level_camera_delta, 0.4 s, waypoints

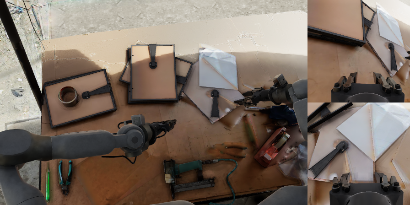R 395 1189 499, -53 81 25, 69 24 68, 63. L 71 1118 364, 50 72 48, 83 -55 -5, 41. Camera 1207, 0 93 37, 100 0 0

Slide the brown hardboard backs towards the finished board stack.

R482499516501500500499 L520506520500500499499
